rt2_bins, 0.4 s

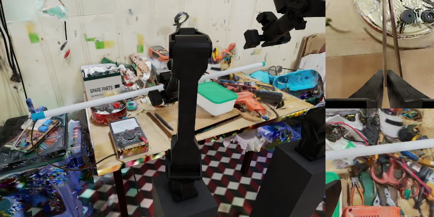R 356 -228 277, 77 0 -64, 1 -100 1, 86. L 381 143 59, 52 6 -85, 14 -99 1, 2. Camera -321 391 473, 82 -26 -51, -31 -95 0

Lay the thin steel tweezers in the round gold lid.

0 128 128 128 128 128 128 0 138 114 127 128 128 128 255
